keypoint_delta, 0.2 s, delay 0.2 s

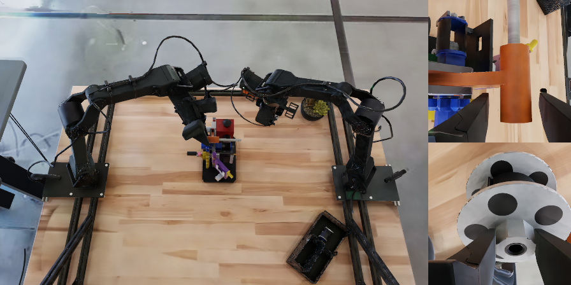R 208 942 566, 18 93 33, -88 0 47, 24. L -25 832 380, 49 66 -56, -2 -64 -77, 31. Camera 1030, 0 91 41, 100 0 0

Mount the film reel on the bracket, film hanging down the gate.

R500491499478501512520501490 L500500500500497497500503503
